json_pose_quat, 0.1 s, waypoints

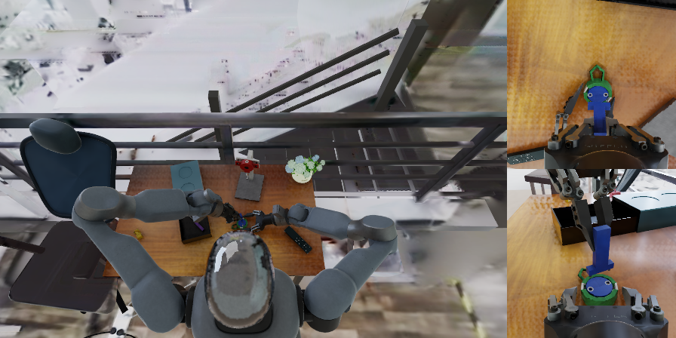R 415 31 12, 8 86 -50, 99 -10 -1, 65. L 414 43 87, 17 -46 -87, 93 36 -1, 18. Camera -94 -32 1268, 55 1 -84, -1 -100 -1
{"right": {"position": [0.415, 0.031, 0.012], "rotation": [0.336, -0.644, -0.580, -0.368], "gripper": 0.065}, "left": {"position": [0.414, 0.043, 0.087], "rotation": [0.207, 0.547, 0.798, -0.146], "gripper": 0.018}}

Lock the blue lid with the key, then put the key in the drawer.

{"right": {"position": [0.411, 0.000, 0.036], "rotation": [0.335, -0.641, -0.583, -0.371], "gripper": 0.066}, "left": {"position": [0.418, 0.053, 0.090], "rotation": [0.189, 0.488, 0.836, -0.167], "gripper": 0.000}}
